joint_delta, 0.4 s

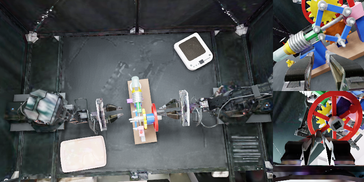R joints 8 -9 68 4 -59 -30, -43 -89 198, -10 100 -1, -86 -9 -50, 15. L joints -16 24 67 -21 -93 31, -27 98 102, 9 -100 1, -86 -8 -50, 19. Camera -158 24 1053, 23 -1 -97, -4 -100 0

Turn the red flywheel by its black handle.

R470521501462478525485 L500500500500500500501
